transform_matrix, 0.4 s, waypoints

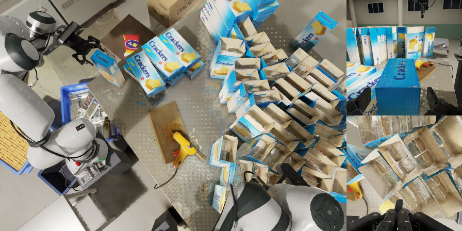R 432 -281 396, 0 0 -100, 1 -100 0, 0. L 317 624 220, 31 -93 -18, -95 -31 1, 89. Camera 257 -41 1173, 16 20 -97, 77 -63 0
right matrix: 1.000 0.006 -0.002 0.432 0.006 -1.000 0.000 -0.281 -0.002 0.000 -1.000 0.396; gripper: 0.000
left matrix: 0.061 -0.949 0.308 0.317 -0.168 -0.314 -0.934 0.624 0.984 0.005 -0.178 0.220; gripper: 0.089

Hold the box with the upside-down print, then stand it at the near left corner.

right matrix: 1.000 0.007 -0.002 0.432 0.007 -1.000 -0.001 -0.281 -0.002 0.001 -1.000 0.396
left matrix: 0.062 -0.957 0.284 0.301 -0.195 -0.290 -0.937 0.671 0.979 0.003 -0.205 0.259
